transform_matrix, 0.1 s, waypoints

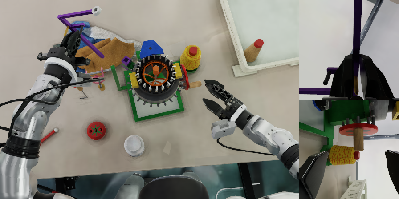R 314 -126 136, 68 70 -22, 26 5 97, 73. L 421 198 293, 93 -25 -25, 13 90 -42, 8. Camera 90 39 927, 26 -1 -96, -4 -100 0
right matrix: -0.691 0.255 0.676 0.314 0.708 0.051 0.704 -0.126 0.145 0.966 -0.216 0.136; gripper: 0.073
left matrix: -0.335 0.130 0.933 0.421 -0.360 0.898 -0.254 0.198 -0.871 -0.421 -0.254 0.293; gripper: 0.008

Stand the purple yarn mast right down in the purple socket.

right matrix: -0.700 0.247 0.671 0.314 0.701 0.059 0.710 -0.126 0.136 0.967 -0.214 0.137; gripper: 0.074
left matrix: -0.288 0.250 0.925 0.421 -0.266 0.907 -0.328 0.179 -0.920 -0.340 -0.195 0.310; gripper: 0.000
